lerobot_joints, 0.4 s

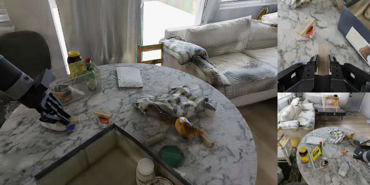R joints -194 -93 153 -179 -105 24, 384 -24 122, 40 -37 -84, -67 -74 0, 23. Camera 143 -511 572, 66 47 -58, 58 -82 0
{"j1.pos": -194.2, "j2.pos": -93.4, "j3.pos": 153.0, "j4.pos": -179.3, "j5.pos": -104.9, "j6.pos": 23.8, "grip.pos": 27}

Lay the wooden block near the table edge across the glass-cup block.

{"j1.pos": -213.0, "j2.pos": -86.7, "j3.pos": 142.0, "j4.pos": -172.6, "j5.pos": -70.5, "j6.pos": -32.9, "grip.pos": 13}
